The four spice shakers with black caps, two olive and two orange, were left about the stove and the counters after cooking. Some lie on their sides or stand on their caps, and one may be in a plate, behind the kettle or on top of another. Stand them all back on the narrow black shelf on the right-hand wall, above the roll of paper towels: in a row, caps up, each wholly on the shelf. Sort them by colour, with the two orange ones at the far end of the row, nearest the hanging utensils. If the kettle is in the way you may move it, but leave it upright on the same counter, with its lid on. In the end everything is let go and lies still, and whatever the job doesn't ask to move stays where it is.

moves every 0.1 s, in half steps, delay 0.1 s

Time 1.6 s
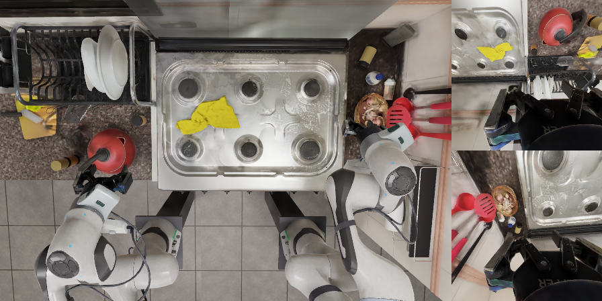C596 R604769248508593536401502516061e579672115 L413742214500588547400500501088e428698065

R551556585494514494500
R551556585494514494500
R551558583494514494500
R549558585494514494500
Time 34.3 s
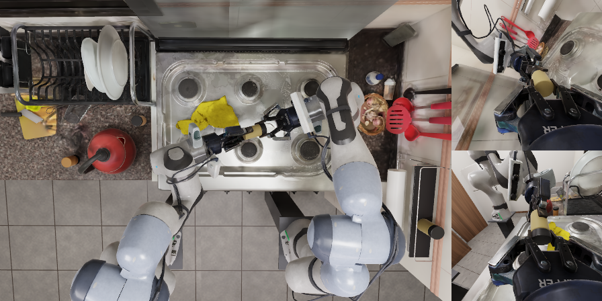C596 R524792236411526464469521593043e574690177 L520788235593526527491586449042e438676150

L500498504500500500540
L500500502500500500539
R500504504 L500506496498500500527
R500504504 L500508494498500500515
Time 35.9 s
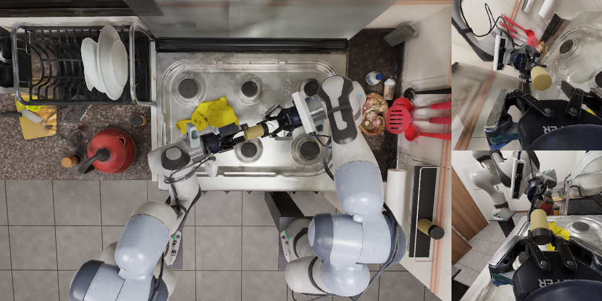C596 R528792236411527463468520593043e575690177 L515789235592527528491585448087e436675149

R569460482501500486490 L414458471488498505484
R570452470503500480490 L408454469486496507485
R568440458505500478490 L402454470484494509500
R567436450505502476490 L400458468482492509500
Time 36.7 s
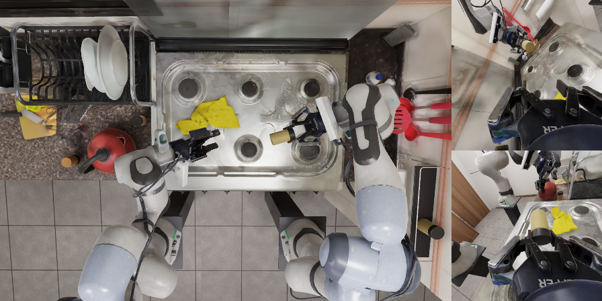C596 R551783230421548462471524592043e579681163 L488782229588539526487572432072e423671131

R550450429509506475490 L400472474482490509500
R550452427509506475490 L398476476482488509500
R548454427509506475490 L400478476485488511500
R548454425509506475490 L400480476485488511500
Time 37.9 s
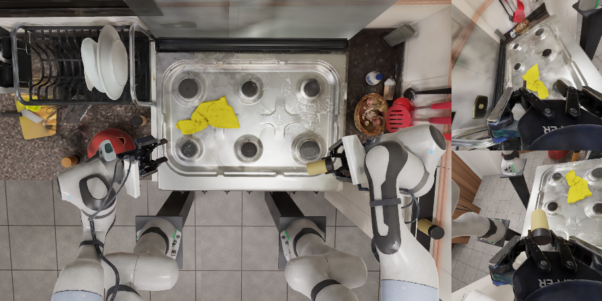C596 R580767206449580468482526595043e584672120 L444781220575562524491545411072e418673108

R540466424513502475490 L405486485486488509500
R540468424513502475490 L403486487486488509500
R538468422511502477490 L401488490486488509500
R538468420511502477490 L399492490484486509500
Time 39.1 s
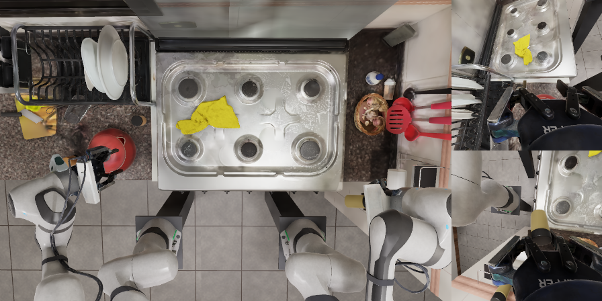C596 R608751181487597479493520598043e575683083 L403784211559577524508523403072e421673108

R540482424513500477490 L389526494481486511500
R540484426511498475490 L387528494481486513500
R540484428511496475490 L387528492481486513500
R542486428511494475490 L386530494481486513500
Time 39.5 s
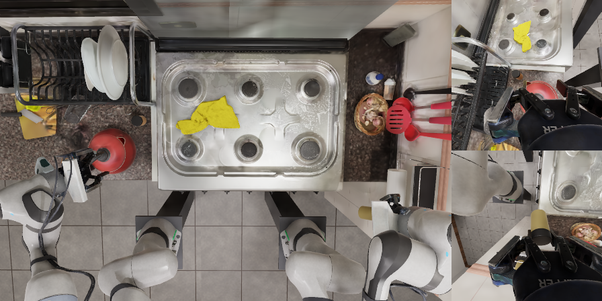C596 R617747172501599483498517599043e570689074 L389787209553582522515516402072e419672114

R544488427511494477490 L386534494481484515500
R546490429511492477490 L386536494483484515500
R546490431513492477490 L386540494483484517500
R548492431513490475490 L384542495483484517500
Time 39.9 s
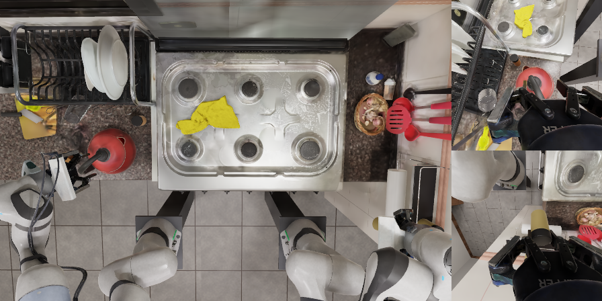C596 R626742163514598486502514599043e565696067 L376791207547586520523510403072e417672121

R548494435513490475490 L386542494483484517500
R551498439513488475490 L386546494483484517500
R553502443513488475490 L386550494483482517500
R555504449513488477490e455584452 L385552492483482517500
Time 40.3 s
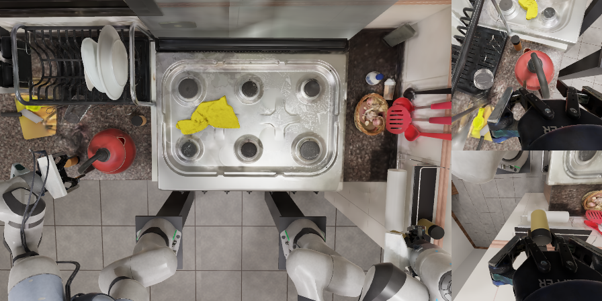C596 R636738153528595489505510599043e559704062 L363797205540590519532506405072e414672129

R557508453513488477490 L387556492485484517500
R562510454513488475490 L389560494485484517500
R562512458513488475490 L394560496485482517500
R558520467511486479490 L404562499487484515500
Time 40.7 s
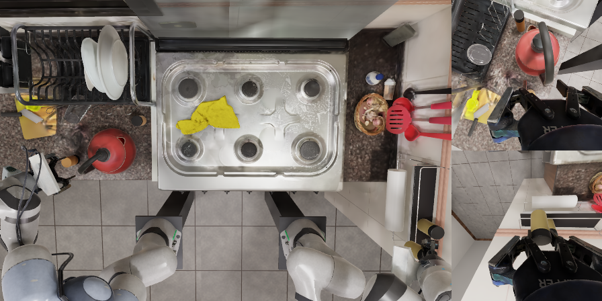C596 R647735145541591492506506600043e555711058 L350805202532593516540502409072e410674137

R549524477511486485490 L418560505491486513500
R539526488509486489490 L430554508493488512500
R532526494508486492490 L438548510495490510500
R524524499506486494490 L446538509496492508500
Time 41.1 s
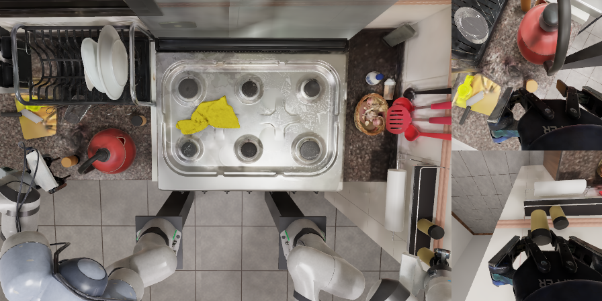C596 R655736141547588495507502600043e553715056 L342813201527595513547499411072e406676145

R516524501504486494490 L453528511496494508500
R512524503504486496490 L459524510498496508500
R508524506504486498490 L465522514500498506500
R508526506504486500490 L469522514
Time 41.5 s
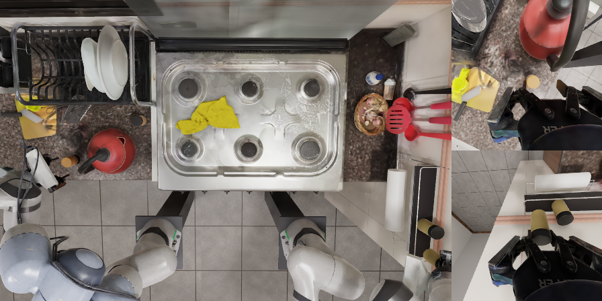C596 R659736140549587496506501600043e553716056 L340817200525596512549498413072e404678150

R508526506502486500490e494520492 L471524514
R508526508502486500490e494518492 L469524514500502506500
R506524508502488500490 L471522514500504506500
R502524508500488500490 L473516516502504506500
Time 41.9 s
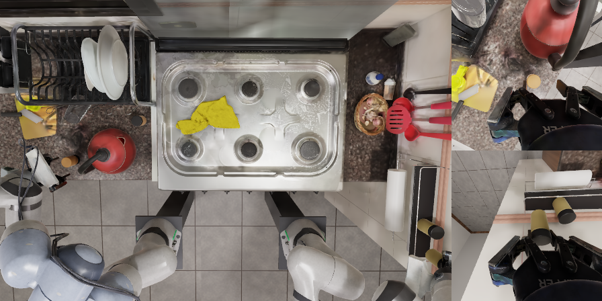C596 R661737140550587497506500600043e553716056 L339819200525596512551498414072e404679152

R499522510500488500490 L475510515502504506500
R497522510500488500490 L475508515502504506500
R497522510500488500490 L475506513502504506500
R497522510500488500490 L475506513502504506500
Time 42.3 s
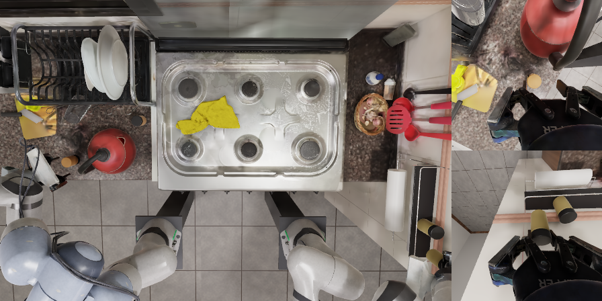C596 R661737140550587498505500600043e553716056 L338820201524596512551498414072e403679153

R496520508500490500490 L479506511
R496512504500494500490 L486506509
R496504502 L492504504
R496500500
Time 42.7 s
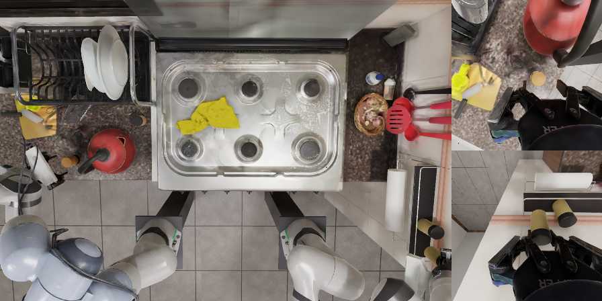C596 R661740141549587498501501600043e552717056 L336821202522597512549500413072e402680154

R496498498
L502496500
L502496500
L502496500
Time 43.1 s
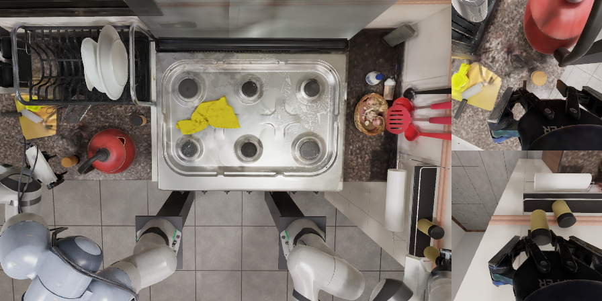C596 R661740141550587500501500600043e552718055 L335821202522597512549500413072e402681155

L502496500
L502496500
L502496500
L502496500
L502496500
L504496500
L504496500
L504496500
L504496500
L504496500
L504496500
L504496500
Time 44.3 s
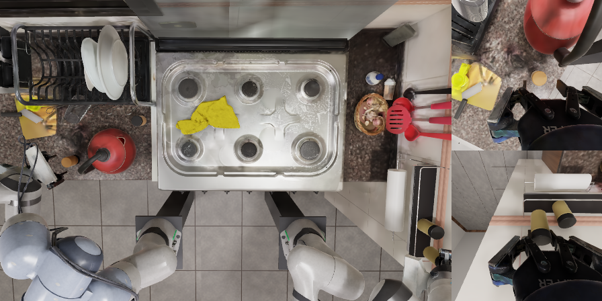C596 R661740140550587500501500600043e552718055 L335821202522597512549500413072e402681155

L504498498
L504498498
L504500496
L504500496
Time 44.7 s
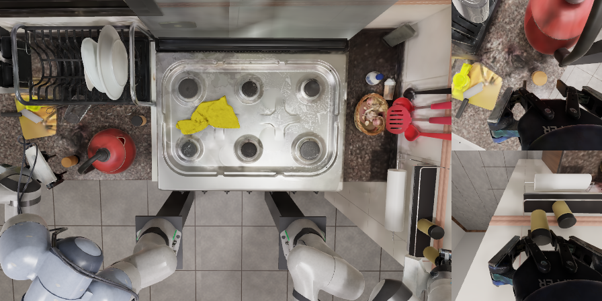C596 R661740140550587500501500600043e552718055 L335821203522597513549500413072e402680155

L504502496
hold
hold
hold
hold
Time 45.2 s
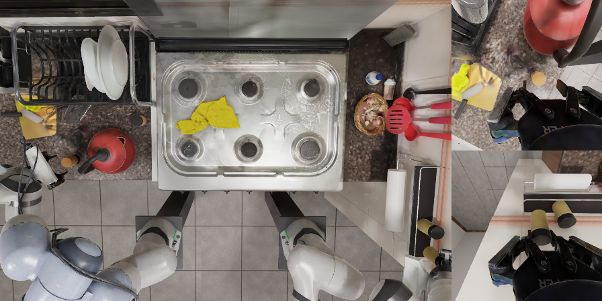C596 R661740140550587500501500600043e552718055 L336821202523597513549500413072e402680155

hold
R502508504 L500510502
R500518504500500498490 L504522502
R500530506 L506536504
R500542508 L506548506
R499544510 L504554506
R499542510506500496490 L500560504
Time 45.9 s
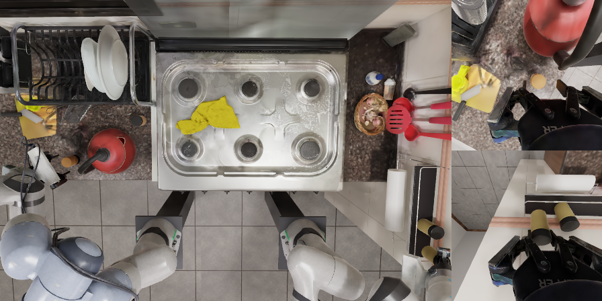C596 R661744140549587498500503600043e552719055 L338823203523596515550501413072e402681155

R498530508506502496490 L494552502
R496526506508502496490 L492550502
R496522506508502496490 L490546505
R496520506508502496490 L490542505
